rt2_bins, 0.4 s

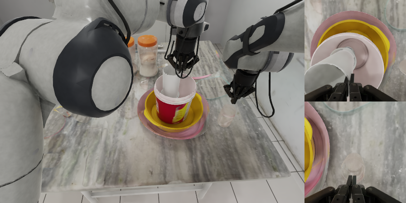R 548 -348 159, -1 0 -100, 0 -100 0, 4. L 609 -105 263, -2 3 -100, 0 -100 -3, 4. Camera -4 0 717, 70 2 -72, 2 -100 -1

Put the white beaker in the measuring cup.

0 128 128 128 128 128 128 244 128 128 119 128 128 128 255
